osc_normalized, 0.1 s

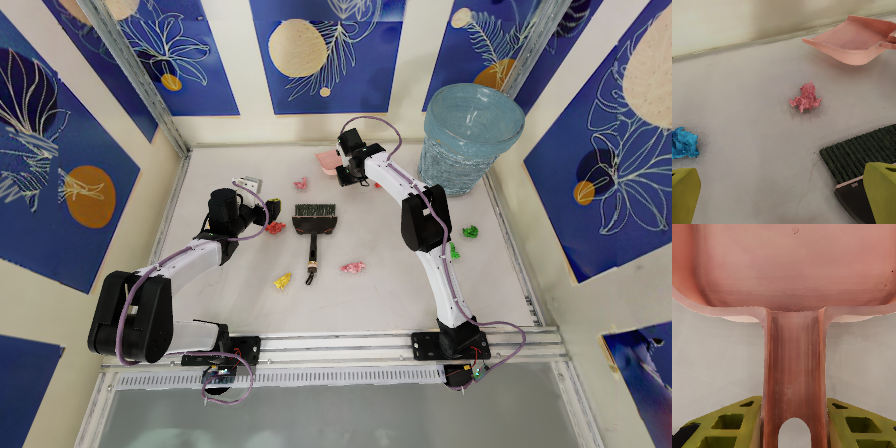R 535 -52 63, 45 17 -88, 34 -94 -1, 24. L 401 209 146, 85 -30 -43, -33 -95 1, 83. Camera -108 -5 846, 51 0 -86, -2 -100 -1

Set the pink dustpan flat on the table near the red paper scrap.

[0.003, -0.001, -0.057, 0.006, -0.005, -0.002, 1.00, 0.000, 0.000, 0.000, 0.000, 0.000, 0.000, -0.70]
